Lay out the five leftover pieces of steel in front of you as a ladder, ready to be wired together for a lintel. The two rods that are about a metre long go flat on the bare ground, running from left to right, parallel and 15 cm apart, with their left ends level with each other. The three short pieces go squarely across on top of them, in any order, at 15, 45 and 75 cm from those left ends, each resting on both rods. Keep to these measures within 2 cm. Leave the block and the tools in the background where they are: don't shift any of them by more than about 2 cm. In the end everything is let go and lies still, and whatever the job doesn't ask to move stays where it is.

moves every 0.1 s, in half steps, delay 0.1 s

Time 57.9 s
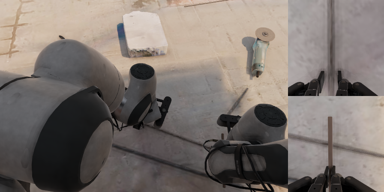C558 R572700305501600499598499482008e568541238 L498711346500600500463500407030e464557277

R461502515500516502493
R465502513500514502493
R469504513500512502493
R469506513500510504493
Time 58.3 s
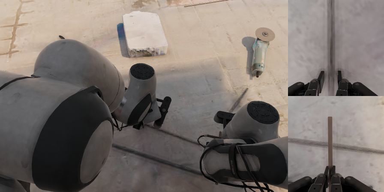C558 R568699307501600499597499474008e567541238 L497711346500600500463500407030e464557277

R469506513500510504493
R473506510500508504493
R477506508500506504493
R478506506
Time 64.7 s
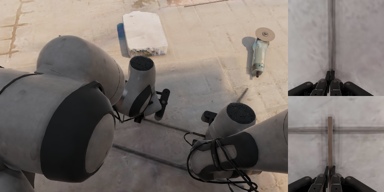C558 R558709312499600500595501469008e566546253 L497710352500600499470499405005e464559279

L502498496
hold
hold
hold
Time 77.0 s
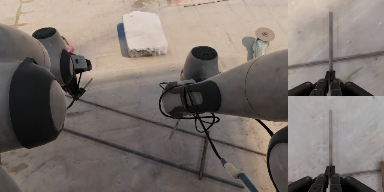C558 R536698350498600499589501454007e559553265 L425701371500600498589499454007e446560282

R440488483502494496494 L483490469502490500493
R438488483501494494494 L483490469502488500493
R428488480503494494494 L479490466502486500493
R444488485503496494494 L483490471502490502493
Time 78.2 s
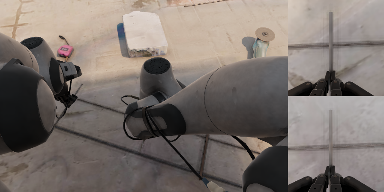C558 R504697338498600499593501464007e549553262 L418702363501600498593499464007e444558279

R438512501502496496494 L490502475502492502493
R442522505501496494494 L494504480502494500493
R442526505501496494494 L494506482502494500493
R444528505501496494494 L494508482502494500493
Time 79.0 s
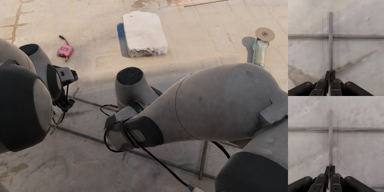C558 R489702333499600498595501469007e543557265 L415705359501600499595499469007e443558279

R492522523 L500508496
R494520523 L500512496
R494518523 L500516496
R494516523 L500518498
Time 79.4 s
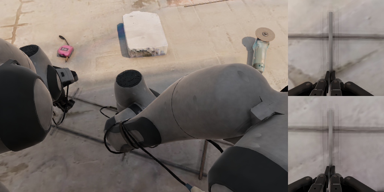C558 R488705333499600498595501469007e542558266 L415706359501600499595499469007e443558279

R496516522 L500518498
R496514520 L500516498
R496512520 L500512498
R498510522 L500510500
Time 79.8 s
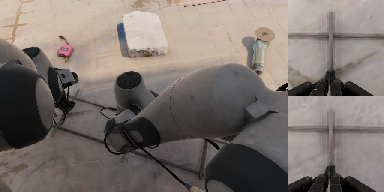C558 R488706333499600498595501469007e542559267 L415708358501600499595499469007e442559280

R498508522 L500508500
R498506522 L500506500
R498506522 L500506500
R496504522 L500504500
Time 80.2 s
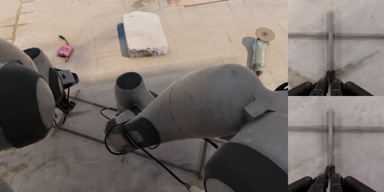C558 R488707334499600498595501469007e541560268 L415708358501600499595499469007e442559281

R496504518 L500504500
R497504514 L500504500
R499504512 L500504500
R499502512 L498504500
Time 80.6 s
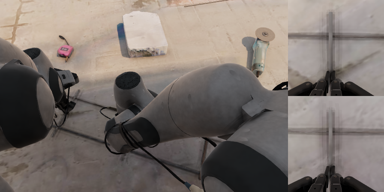C558 R487707335499600499595500469007e541560268 L415708358501600499595499469007e442559281

R499502512 L500504498
R499502512
R499502512
R499502512
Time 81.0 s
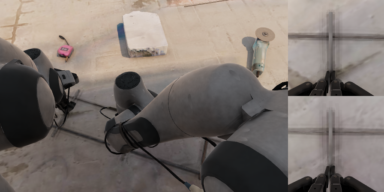C558 R487707335499600499595500469007e541560268 L415709358501600499595499469007e442560281

R499502510
R501502506
hold
hold
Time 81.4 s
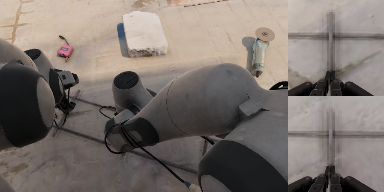C558 R487708336500600500595500469007e540561269 L415709358501600500595499469007e442560281

hold
R502498496
R502498496
R502498496
R502498498
R504498498
R504498498
R504498498498498500524 L500498500500500500523
R504498498498498500524 L500498500500500500523
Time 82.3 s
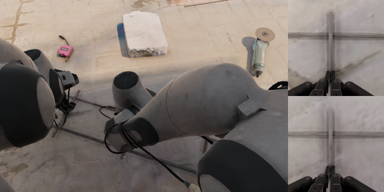C558 R487708336500600500595500469008e540561269 L415709358501600500595499469007e442560281

R502498498498498500522 L500498500500500500522
R504498496498498500513 L500498500500500500514
R504498496498498500505 L500498500500500500505
R504498496
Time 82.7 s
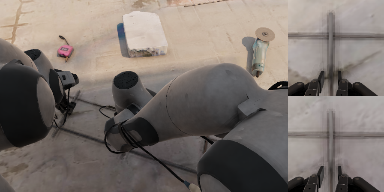C558 R487708337500600500595500469031e540561269 L415709358501600500595499469030e442560281

R504498496
R504498496
R504498496
R504498496
R504498496
R502498498
R502484498 L500486500
R500472496 L500474498
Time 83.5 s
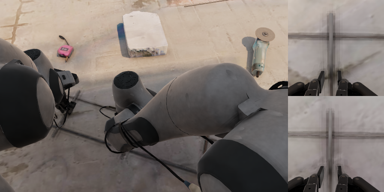C558 R488708336501600500595499469031e540561269 L415709358501600500595499469029e442559280

R513440491500500500540 L486442495500500500540
R529414485500502500540 L471416489498500500540
R556392473500502502540 L444394475496500500540
R579382459500502502540 L421384465494500503540
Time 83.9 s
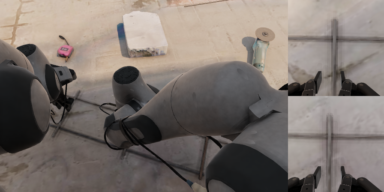C558 R489702337501600500595499470046e543558266 L413702360501600502595499470045e442557277

R598384445498502502539 L402384458494502503540
R607388438498502502531 L392392455494502503531
R609394434498502504522 L388400456494502503522
R610400432500502504513 L386406458494502503513
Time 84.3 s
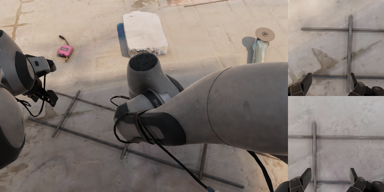C558 R503686334502600499595498470081e551548254 L400685356501600503595499470079e440550267

R597414437 L399420467492502503505
R583426444 L411432474492504503500
R552452457 L442458483492504503500
R527472469 L467480491492504503500
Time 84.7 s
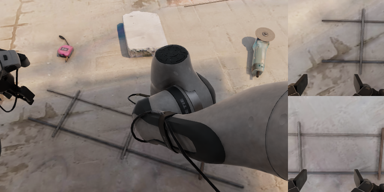C558 R517674328503600499595497470090e558542239 L385673352502600504596499470088e437547260

R508490479 L485494493490502505500
R499498486 L492500495490502505500
R497500490 L492502497490502503500
R495500492 L494500497492500503500
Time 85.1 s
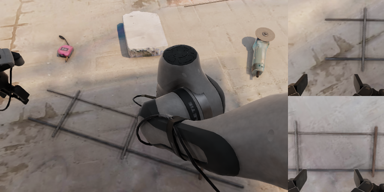C558 R520671325503600500595497470090e560541234 L383671351502600503595499470088e437547259

R495498492 L494500497492500503500
R495498492501502506500 L492500499492500503500
R495498494501502506500 L492500499492500503500
R495498494 L492500499492500503500
R495498494 L492500499492500503500
R495498494 L492500499492500503500
R495496494 L492502499492500505500
R496496496 L492504501494500505500
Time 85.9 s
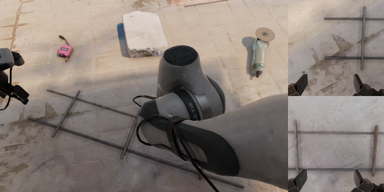C558 R520672325502600499595498469090e560541234 L383671350502600502595499469088e437547259

R498496498 L494506503
L496506502
L498506502
L498506502
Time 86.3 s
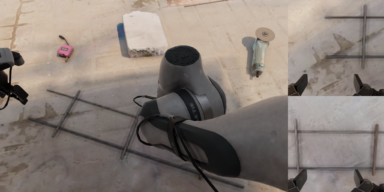C558 R519671324501600499595498469090e560540233 L382671350501600501595499468088e437547260

L498504502
L498504502
hold
R496500502
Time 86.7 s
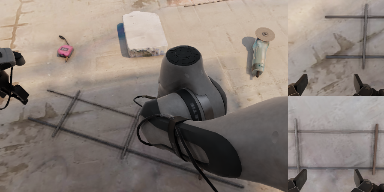C558 R520671324501600499595499469090e560540233 L382671351500600500595500469088e437547261

R496502502
hold
hold
hold
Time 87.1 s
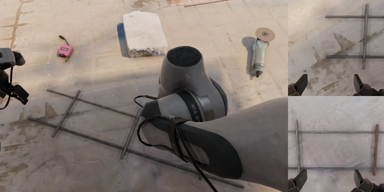C558 R519671324500600500595500469090e560540233 L382671351500600500595500469088e437547261

hold
hold
hold
hold
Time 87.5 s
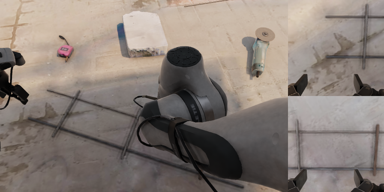C558 R519671324500600500595500469090e560540233 L382671351500600500595500469088e437547261

hold
hold
hold
hold
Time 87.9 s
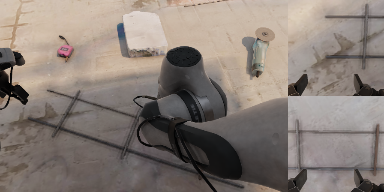C558 R519671324500600500595500469090e560540233 L382671351500600500595500469088e437547261

hold
hold
hold
hold
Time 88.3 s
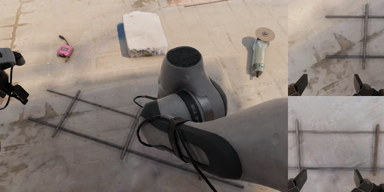C558 R519671324500600500595500469090e560540233 L382671351500600500595500469088e437547261

done
